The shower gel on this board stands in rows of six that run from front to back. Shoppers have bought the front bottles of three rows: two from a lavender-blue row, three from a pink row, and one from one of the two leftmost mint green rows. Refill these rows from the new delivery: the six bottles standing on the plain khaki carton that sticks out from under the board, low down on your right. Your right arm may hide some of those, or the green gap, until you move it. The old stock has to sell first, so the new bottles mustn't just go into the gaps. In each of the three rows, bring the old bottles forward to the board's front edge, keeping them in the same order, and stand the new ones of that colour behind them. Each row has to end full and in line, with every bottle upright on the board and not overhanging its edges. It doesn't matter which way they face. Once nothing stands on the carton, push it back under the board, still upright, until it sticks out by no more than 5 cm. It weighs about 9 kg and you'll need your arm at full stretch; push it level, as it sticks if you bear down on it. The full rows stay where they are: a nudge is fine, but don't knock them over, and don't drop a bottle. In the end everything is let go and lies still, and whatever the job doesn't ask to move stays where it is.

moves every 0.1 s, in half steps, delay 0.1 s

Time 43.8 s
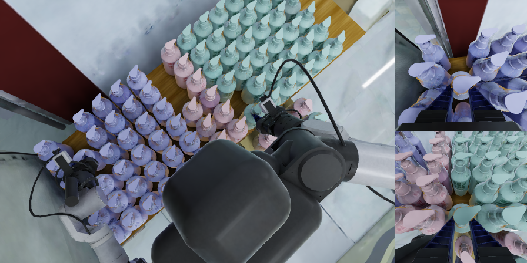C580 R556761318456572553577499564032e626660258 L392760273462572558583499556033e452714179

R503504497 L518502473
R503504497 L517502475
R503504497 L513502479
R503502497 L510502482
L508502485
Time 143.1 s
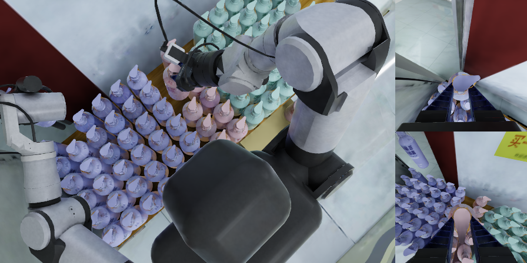C580 R482704336438573529542499591035e546589299 L361703310433569525533498594033e422662231

R489492509 L490498494
R494494510 L493498493
R494494510 L493496493
R493492507 L493496493
R493490507 L493498493
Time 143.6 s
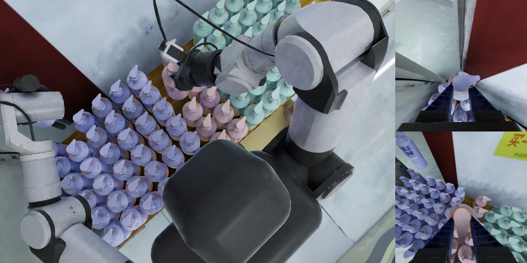C580 R481704336438573529543500590035e545589299 L360703310432569525532498595033e423661231

R493492507 L494498495
R493492507 L496498496
R495492506 L497498497
R497494503
hold
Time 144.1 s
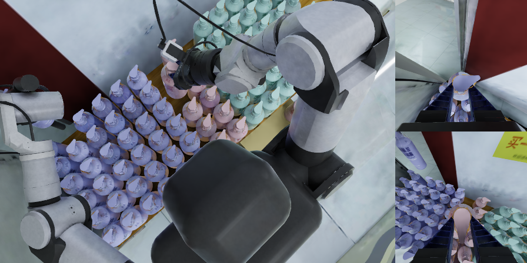C580 R480704337438572530543500590035e546589299 L360703309432569524532499595033e423662231

hold
hold
Le513526509
Le528548520
L506510502e538554526
L504510498e547550531
